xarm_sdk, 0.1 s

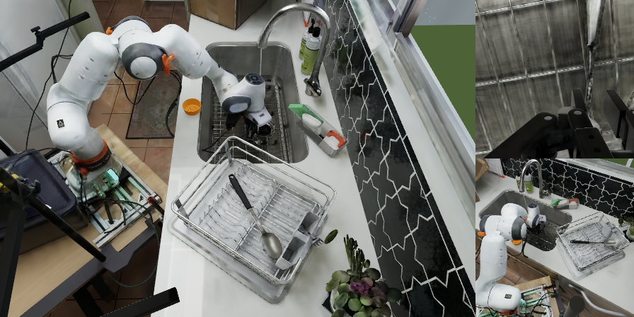R 565 -292 46, -1 1 -100, 83 56 0, 24. Camera -94 -852 1127, 41 40 -82, 70 -72 0
arm.set_servo_cartesian([564.8, -291.7, 46.4, -179.8, -0.5, 124.1])
arm.set_gripper_position(229)

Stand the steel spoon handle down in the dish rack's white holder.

arm.set_servo_cartesian([567.3, -294.8, 33.6, -180.0, -0.5, 125.5])
arm.set_gripper_position(231)
